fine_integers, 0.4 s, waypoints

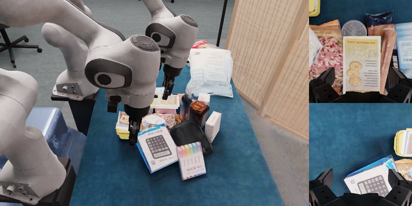R 309 -161 179, -14 1 -99, -4 100 1, 85. L 402 138 109, -23 -1 -97, -4 100 0, 85. Camera 406 -653 770, -4 73 -68, 100 6 0
30907,-16081,17890,571,-30056,-116,8484,40179,13845,10932,530,-29118,87,8477

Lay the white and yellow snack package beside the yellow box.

28016,-31651,19094,413,-30921,-11,8498,40103,13824,7257,517,-29118,88,8495
